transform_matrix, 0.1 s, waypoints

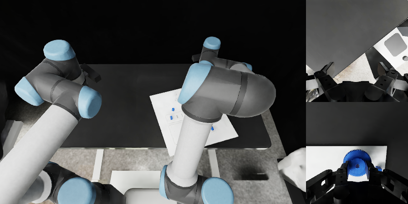R 620 -301 73, 0 0 -100, 28 -96 0, 31. L 326 253 288, -4 2 -100, -66 -75 1, 85. Camera -81 -32 942, 54 1 -84, 0 -100 -1
right matrix: 0.960 0.279 -0.001 0.620 0.279 -0.960 -0.004 -0.301 -0.002 0.003 -1.000 0.073; gripper: 0.031
left matrix: 0.750 -0.660 -0.039 0.326 -0.660 -0.751 0.019 0.253 -0.042 0.011 -0.999 0.288; gripper: 0.085

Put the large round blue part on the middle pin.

right matrix: 0.961 0.277 0.003 0.560 0.277 -0.961 -0.005 -0.201 0.001 0.006 -1.000 0.073; gripper: 0.000
